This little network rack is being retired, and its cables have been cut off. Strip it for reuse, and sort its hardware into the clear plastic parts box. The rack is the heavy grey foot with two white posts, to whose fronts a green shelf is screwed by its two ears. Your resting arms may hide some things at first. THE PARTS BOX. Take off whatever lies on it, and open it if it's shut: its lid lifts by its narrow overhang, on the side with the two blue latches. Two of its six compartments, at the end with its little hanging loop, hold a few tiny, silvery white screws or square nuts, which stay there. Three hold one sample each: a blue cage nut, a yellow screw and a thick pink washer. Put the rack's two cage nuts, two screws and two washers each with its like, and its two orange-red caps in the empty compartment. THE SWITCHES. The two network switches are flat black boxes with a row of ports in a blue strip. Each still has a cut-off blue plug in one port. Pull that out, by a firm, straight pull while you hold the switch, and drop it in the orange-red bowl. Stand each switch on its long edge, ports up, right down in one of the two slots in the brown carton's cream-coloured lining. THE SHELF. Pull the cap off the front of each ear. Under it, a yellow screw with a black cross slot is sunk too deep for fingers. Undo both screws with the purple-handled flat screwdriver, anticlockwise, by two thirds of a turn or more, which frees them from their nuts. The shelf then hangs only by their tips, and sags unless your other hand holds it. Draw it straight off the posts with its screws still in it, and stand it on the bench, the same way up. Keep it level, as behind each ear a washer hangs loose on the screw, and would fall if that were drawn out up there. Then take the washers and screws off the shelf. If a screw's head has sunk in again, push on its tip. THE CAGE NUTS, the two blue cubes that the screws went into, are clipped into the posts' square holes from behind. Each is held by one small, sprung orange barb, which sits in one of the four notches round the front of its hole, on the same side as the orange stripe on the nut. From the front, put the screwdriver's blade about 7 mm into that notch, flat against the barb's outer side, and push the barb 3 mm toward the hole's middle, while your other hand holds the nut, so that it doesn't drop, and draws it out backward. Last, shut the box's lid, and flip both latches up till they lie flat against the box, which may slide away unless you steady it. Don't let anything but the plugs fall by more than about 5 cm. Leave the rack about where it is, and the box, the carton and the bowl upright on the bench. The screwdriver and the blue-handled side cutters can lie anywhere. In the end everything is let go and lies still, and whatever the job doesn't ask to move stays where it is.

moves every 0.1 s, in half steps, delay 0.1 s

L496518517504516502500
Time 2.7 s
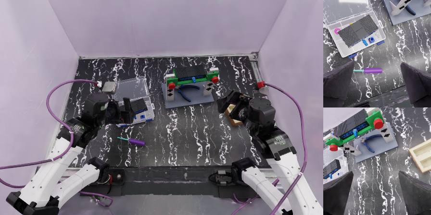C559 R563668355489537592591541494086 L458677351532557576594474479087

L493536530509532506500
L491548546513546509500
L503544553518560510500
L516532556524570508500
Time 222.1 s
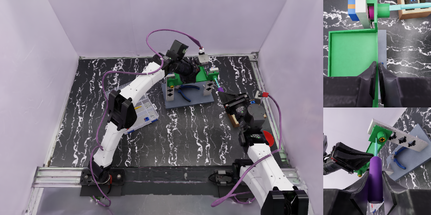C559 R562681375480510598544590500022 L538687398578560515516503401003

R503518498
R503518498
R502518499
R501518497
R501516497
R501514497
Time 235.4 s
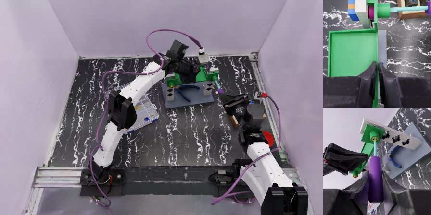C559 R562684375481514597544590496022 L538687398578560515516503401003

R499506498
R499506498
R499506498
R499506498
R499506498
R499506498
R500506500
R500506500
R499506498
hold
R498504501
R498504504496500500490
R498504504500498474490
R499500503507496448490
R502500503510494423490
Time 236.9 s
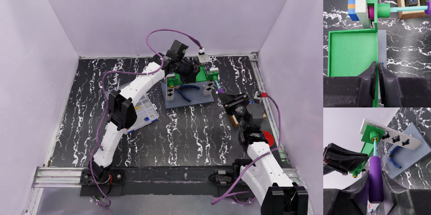C559 R562684375481514597547588496022 L538687398578560515516503401003

R504500502513494409490
R507502503515494403490
R507504500514494399490
R507504500516492398490
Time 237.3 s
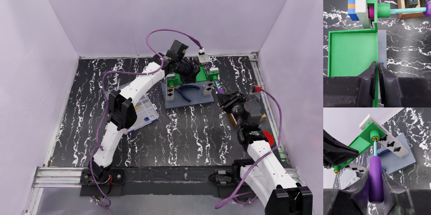C559 R562685376483515597577564503022 L538687398578560515516503401003

R507502500515492396490
R510502501515492396490
R510500501516492395490
R509498499516492395490
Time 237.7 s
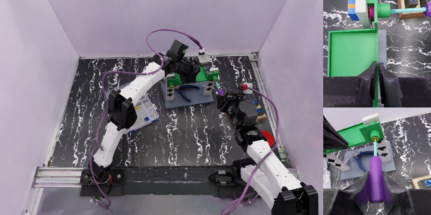C559 R562685376486515598597523511022 L538688398578560515516503401003

R509498499517492397490
R507496500517492397490
R507496500517492397490
R507498500519492398490
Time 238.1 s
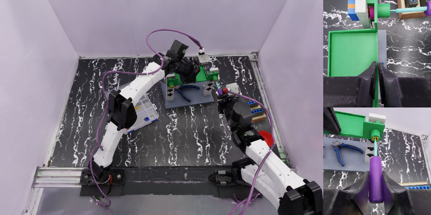C559 R563685375488514598596475516022 L538688398578560515516503401003

R507496500519490398490
R504498500519490398490
R504496500519490398490
R502498499519490398490
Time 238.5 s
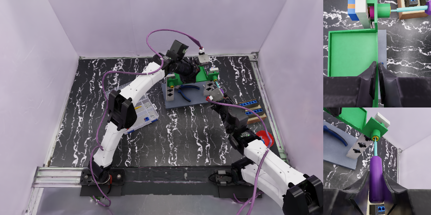C559 R563684375489513599573434517022 L538688398578560515516503401003

R504498500519490398490
R502498499519490398490
R502498499519490398490
R499498498519490398490
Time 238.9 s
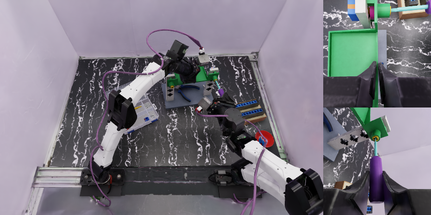C559 R563684375489510599535407513022 L538688398578560515516503401003

R499498498517490397490
R499498498517490397490
R497500499517488397490
R497500499513492423490
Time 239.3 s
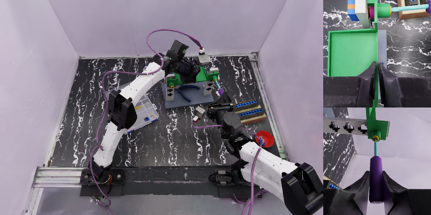C559 R564684375488507599489401506022 L538688398578560515516503401003

R496500498508492450490
R496502498502494473490
R497504499500496486490
R496508500499496491490
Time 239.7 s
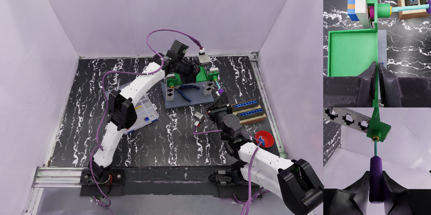C559 R563684375488507599465406502022 L538688398578560515516503401003

R496508500498496494490
R497508499
R497506499
R497508499
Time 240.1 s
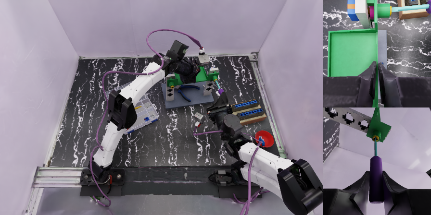C559 R563684375488506599462408501022 L538688398578560515516503401003

R496508500
R496508500
R496508500
R497504499
R497504492498498504490
R499504487497498507490
R500508481495498508490
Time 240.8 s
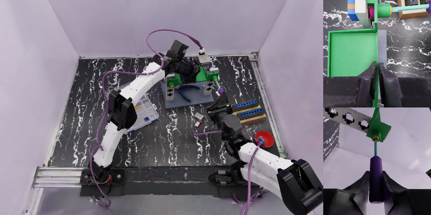C559 R563684375487506599462408501022 L538688398578560515516503401003

R505508478495502510490
R507508477496504512490
R508504479497506514490
R509496485500508514490
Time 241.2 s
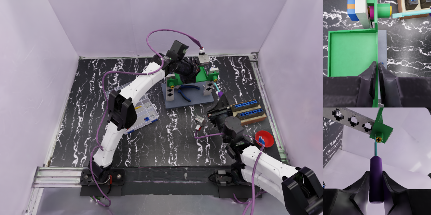C559 R563686372484509598463407503022 L538688398578561515516503401003

R512492490495512553490
R513490494488516590490
R512486497484522624490
R512472500482524644490
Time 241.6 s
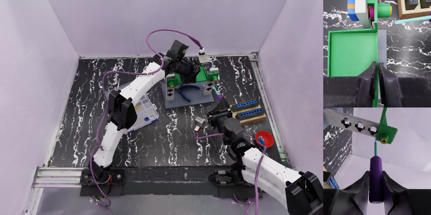C559 R563689371483513598481402510022 L538688398578561515516503401003

R510468501481526654490
R511476498479526658490
R511482498477526659490
R507484500477524659490
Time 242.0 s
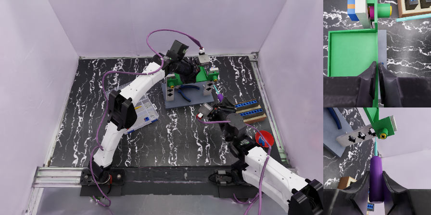C559 R563687371484513598545413519022 L538688398578561515516503401003

R503482501477522659490
R497476499480520659490
R493470500480520659490
R487466501483518660490
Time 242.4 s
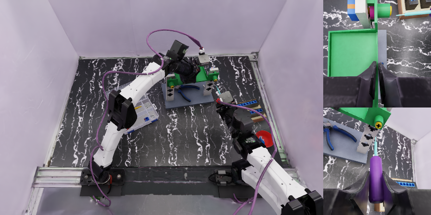C559 R565690370486517597592466519022 L538688398578561515516503401003

R485462502485518659490
R485458502487518659490
R485456502486518658490
R487460501486516658490
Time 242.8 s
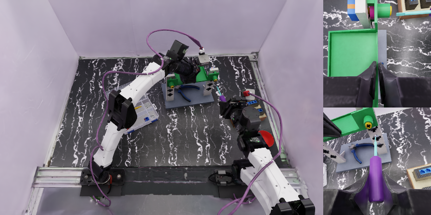C559 R565690370485519597593536508022 L538688398578561515516503401003

R488462503486516658490
R489458505488518657490
R491450508497514615490
R494448513502510574490
